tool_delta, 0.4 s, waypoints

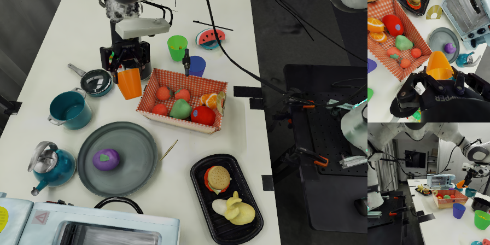R -166 563 438, -7 87 -48, -75 -36 -55, 76. Camera 739, 0 89 46, 100 0 0

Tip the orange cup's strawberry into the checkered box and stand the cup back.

R476510524512472468460
